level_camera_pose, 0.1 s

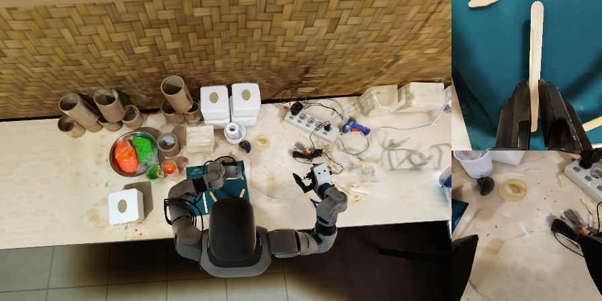R 291 889 206, -35 59 73, 91 4 41, 82. L -17 1065 212, 17 99 -2, 7 -3 -100, 8. Camera 1089, -1 95 30, 100 1 0
R573722301465559573591504541082 L496766303517599498507497400008

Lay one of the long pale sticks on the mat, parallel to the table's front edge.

L496765304517599500506499400000
